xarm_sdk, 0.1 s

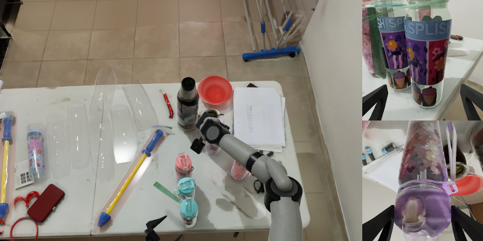R 603 -93 235, 39 -31 -87, 63 78 0, 63. L 258 78 93, 66 -75 -7, -75 -66 -1, 87. Camera 20 31 1354, 48 1 -88, 0 -100 -1
right.set_servo_cartesian([602.8, -93.3, 235.0, 179.9, 29.7, 141.1])
right.set_gripper_position(598)
left.set_servo_cartesian([257.5, 77.6, 93.2, -171.5, -86.1, -57.2])
left.set_gripper_position(820)

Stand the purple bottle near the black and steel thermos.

right.set_servo_cartesian([619.4, -61.9, 231.4, 180.0, 29.6, 146.2])
right.set_gripper_position(500)
left.set_servo_cartesian([257.4, 77.4, 93.0, -171.4, -86.1, -57.3])
left.set_gripper_position(831)
